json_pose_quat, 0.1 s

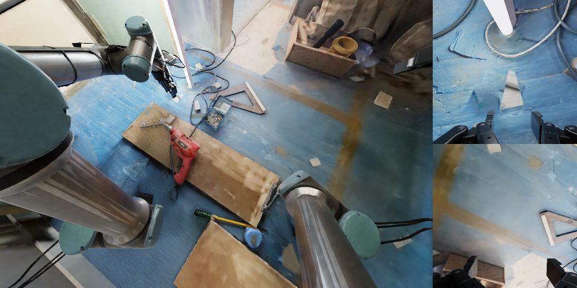R 375 -446 413, 46 3 -89, 3 100 5, 87. L 601 260 68, 0 0 -100, -67 -74 0, 51. Camera 112 1 646, 33 1 -95, 1 -100 -1
{"right": {"position": [0.375, -0.446, 0.413], "rotation": [0.237, 0.018, 0.971, 0.020], "gripper": 0.087}, "left": {"position": [0.601, 0.260, 0.068], "rotation": [0.002, -0.933, 0.359, -0.002], "gripper": 0.051}}

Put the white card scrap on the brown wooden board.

{"left": {"position": [0.607, 0.254, 0.059]}}
